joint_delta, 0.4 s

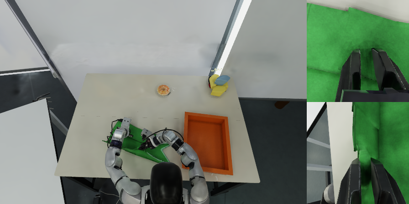R joints -84 -9 52 40 63 56 41, 275 138 89, -20 80 -57, 81 -19 -56, 12. L joints -66 49 -39 39 -56 62 -9, 407 235 19, 50 -11 -86, -22 -98 0, 15. Camera -82 47 1122, 55 2 -84, 5 -100 0

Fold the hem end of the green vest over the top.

R473512515578477475561488 L499493494506502504497499
